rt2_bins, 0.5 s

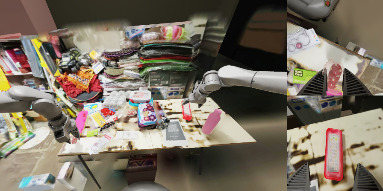R 659 -337 139, 44 -9 -89, -21 -98 0, 111. L 412 456 66, 8 7 -99, -49 87 2, 39. Base. Camera 54 26 684, 80 0 -60, 0 -100 1

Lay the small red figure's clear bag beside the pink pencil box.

0 128 128 128 128 128 128 17 125 159 101 125 123 140 182 128 128 128
